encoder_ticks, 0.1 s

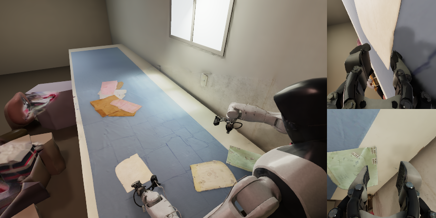R joints 5 -63 -2 -60 -19 -4 85, 572 -246 168, 17 -20 -96, 62 -74 26, 50. L joints 75 -38 -62 -66 115 3 -7, 510 568 23, 87 21 -45, -44 -11 -89, 32. Camera -166 680 1077, 76 -35 -55, -42 -91 0
2099,1326,2029,1360,1835,2007,3018,50,2906,1618,1338,1303,3360,2086,1967,32

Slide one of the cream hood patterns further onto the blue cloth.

2099,1326,2029,1360,1835,2007,3018,50,2905,1617,1340,1302,3364,2086,1968,34
